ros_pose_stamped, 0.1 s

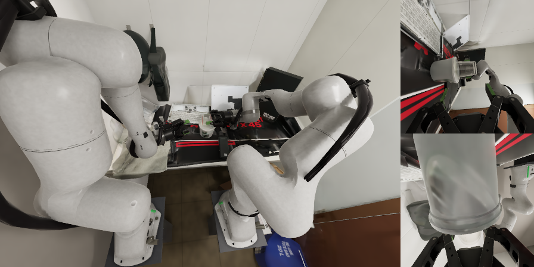R 486 -141 146, -9 100 1, -100 -9 0, 65. L 432 -29 144, 42 -91 -4, 2 -3 100, 88. Camera -102 -7 719, 63 -11 -77, -11 -99 5
right_pose: {position: {x: 0.4864, y: -0.1408, z: 0.1465}, orientation: {x: -0.519, y: 0.476, z: 0.524, w: 0.478}}
right_gripper: {position: 0.0654}
left_pose: {position: {x: 0.4315, y: -0.0292, z: 0.1443}, orientation: {x: 0.702, y: 0.156, z: 0.148, w: 0.679}}
left_gripper: {position: 0.0876}

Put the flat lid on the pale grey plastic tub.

right_pose: {position: {x: 0.4866, y: -0.1424, z: 0.1432}, orientation: {x: -0.521, y: 0.480, z: 0.517, w: 0.480}}
right_gripper: {position: 0.0876}
left_pose: {position: {x: 0.4316, y: -0.0290, z: 0.1442}, orientation: {x: 0.702, y: 0.156, z: 0.148, w: 0.679}}
